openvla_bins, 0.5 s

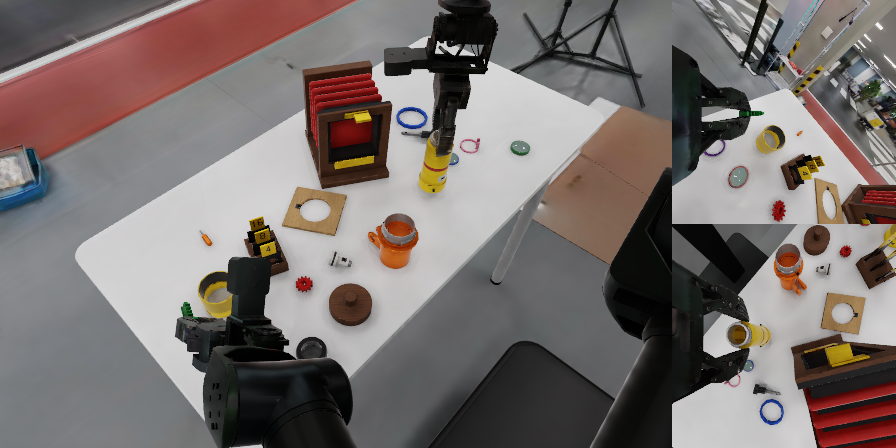R 210 -161 974, 0 63 78, 5 -77 63, 54. L -229 158 760, -57 -5 82, 81 9 57, 8. Camera 789, 0 -63 -77

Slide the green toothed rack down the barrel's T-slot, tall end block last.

128 129 128 128 128 128 35 152 119 117 86 138 186 0
